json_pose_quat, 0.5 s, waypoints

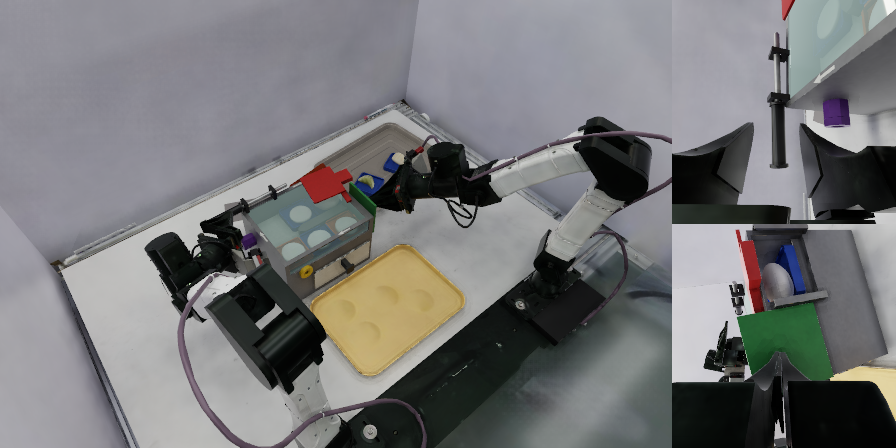R 358 -78 166, 77 52 -37, -27 -27 -93, 0. L 456 222 192, 39 -91 -14, -31 1 -95, 50. Camera -154 415 903, 52 -39 -76, -61 -80 0
{"right": {"position": [0.358, -0.078, 0.166], "rotation": [0.484, -0.745, 0.362, -0.283], "gripper": 0.000}, "left": {"position": [0.456, 0.222, 0.192], "rotation": [0.038, -0.257, 0.709, -0.656], "gripper": 0.050}}

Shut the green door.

{"right": {"position": [0.360, -0.080, 0.178], "rotation": [0.490, -0.741, 0.355, -0.292]}, "left": {"position": [0.453, 0.220, 0.197], "rotation": [0.042, -0.265, 0.704, -0.657], "gripper": 0.055}}
